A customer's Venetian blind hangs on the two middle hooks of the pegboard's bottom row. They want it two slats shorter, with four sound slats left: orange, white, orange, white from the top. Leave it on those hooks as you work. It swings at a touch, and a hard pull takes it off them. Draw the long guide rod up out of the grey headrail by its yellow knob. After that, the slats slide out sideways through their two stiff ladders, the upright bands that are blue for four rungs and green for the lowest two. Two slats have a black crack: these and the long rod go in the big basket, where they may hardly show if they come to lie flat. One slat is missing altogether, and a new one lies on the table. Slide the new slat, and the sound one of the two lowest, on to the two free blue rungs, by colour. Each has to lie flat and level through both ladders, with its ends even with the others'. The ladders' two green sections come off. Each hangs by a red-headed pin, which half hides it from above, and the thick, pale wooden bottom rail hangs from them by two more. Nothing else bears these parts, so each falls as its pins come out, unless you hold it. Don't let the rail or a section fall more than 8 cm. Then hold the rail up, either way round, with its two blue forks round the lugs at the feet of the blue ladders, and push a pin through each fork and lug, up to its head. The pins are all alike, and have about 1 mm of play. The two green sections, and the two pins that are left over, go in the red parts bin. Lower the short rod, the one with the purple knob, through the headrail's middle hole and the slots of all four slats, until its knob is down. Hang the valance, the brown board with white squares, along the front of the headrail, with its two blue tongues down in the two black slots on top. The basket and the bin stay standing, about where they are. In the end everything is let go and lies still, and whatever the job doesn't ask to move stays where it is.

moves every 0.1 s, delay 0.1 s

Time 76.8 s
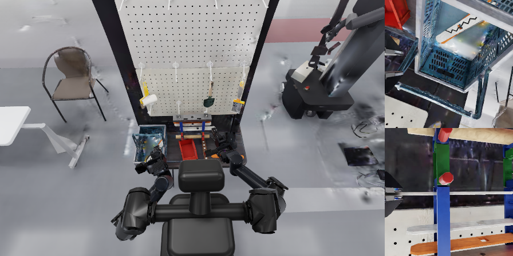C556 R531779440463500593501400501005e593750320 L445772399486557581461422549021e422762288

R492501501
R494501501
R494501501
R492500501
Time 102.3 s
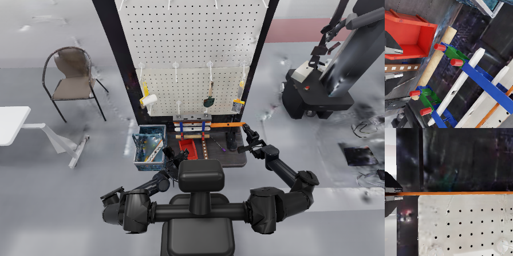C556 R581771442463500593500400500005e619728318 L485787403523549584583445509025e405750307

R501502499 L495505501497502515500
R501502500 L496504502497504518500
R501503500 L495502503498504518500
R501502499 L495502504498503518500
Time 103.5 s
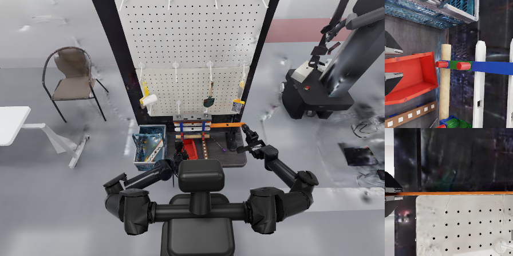C556 R582771442464500593500400500005e619728318 L479792404497564577600500503025e407747320

Le503503498
Le502503497
hold
hold
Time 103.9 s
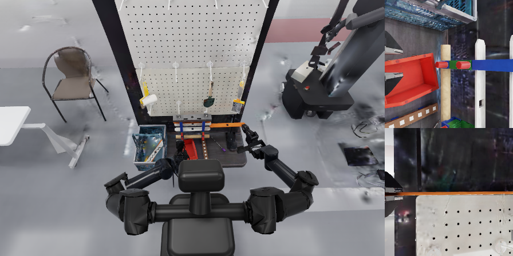C556 R582771442464500593500400500005e618729318 L479792405497564577600501503025e408747320

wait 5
R490500501500499501496
R480500502
R473500501
R472499500
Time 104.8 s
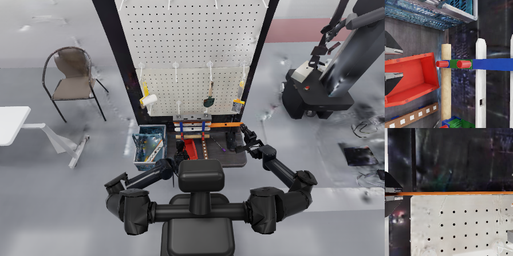C556 R576771443463500593500400500005e617730319 L480792404497564577600501503025e408747320

R472500499
R470502498
R465502497
R461502497
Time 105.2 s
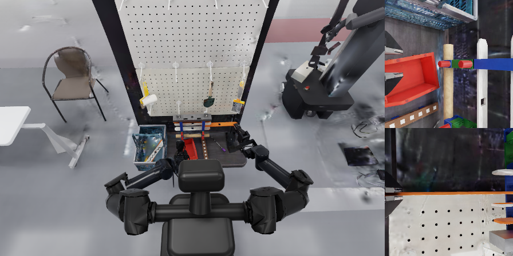C556 R565771443463500593500400500005e614733320 L480792404497564577600501503025e408747320

R466502497
R466502498
R465502498
R464501497
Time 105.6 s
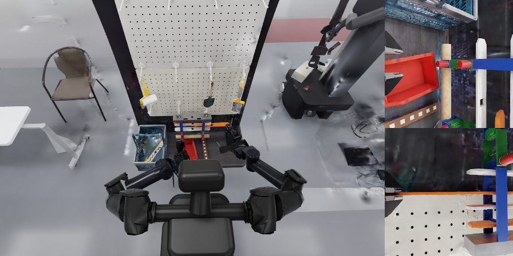C556 R551771442463500593500400500005e610737322 L480792404497564577600501503025e408747320

R465500498
R464500499
R475499499e486511501
R480500499e488510500
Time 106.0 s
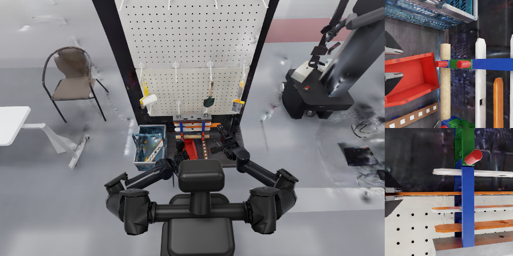C556 R538771441462500593500400500005e604741324 L480792404497564577600501503025e408747320

R481502499
R476503498
R480503498
R484502499
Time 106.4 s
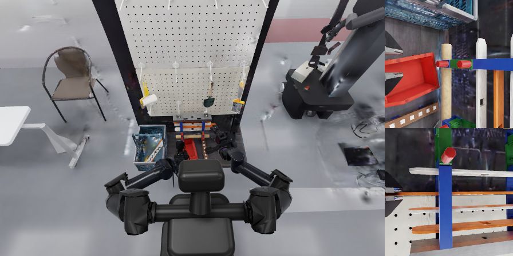C556 R531772441463500593501400500005e599744325 L480792404497564577600501503025e408747320

R491501500
R493501500
R493501500
R491501500
